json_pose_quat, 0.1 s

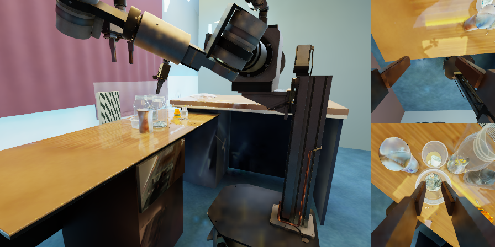R 552 70 212, 23 21 -95, 69 -72 1, 24. L 422 452 362, 1 1 -100, -5 -100 -2, 74. Camera -160 1014 290, 47 -85 -23, -88 -48 0
{"right": {"position": [0.552, 0.070, 0.212], "rotation": [0.055, -0.916, -0.370, -0.147], "gripper": 0.024}, "left": {"position": [0.422, 0.452, 0.362], "rotation": [0.007, -1.000, 0.025, -0.007], "gripper": 0.074}}

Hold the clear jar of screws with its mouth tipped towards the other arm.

{"right": {"gripper": 0.027}}
